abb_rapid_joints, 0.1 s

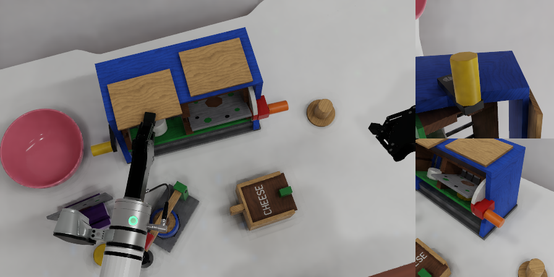R joints 22 42 21 104 21 7 -129, 340 -268 173, 51 43 -74, 65 -76 0, 0. L joints -29 -109 -6 -53 90 62 -68, 464 73 174, 90 -44 -3, 3 -1 100, 5. Camera 179 64 947, 28 -9 -96, -30 -95 0
T_ROB_R: MoveAbsJ [22.0,42.2,21.1,103.6,21.5,7.4,-129.3], vmax, fine, tool0;
T_ROB_R: g_MoveTo 0.0;
T_ROB_L: MoveAbsJ [-29.2,-109.3,-6.5,-52.7,89.8,62.4,-67.9], vmax, fine, tool0;
T_ROB_L: g_MoveTo 4.8;

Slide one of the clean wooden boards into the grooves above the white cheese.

T_ROB_L: MoveAbsJ [-29.0,-108.5,-6.6,-54.5,89.3,62.0,-66.5], vmax, fine, tool0;
T_ROB_L: g_MoveTo 0.0;
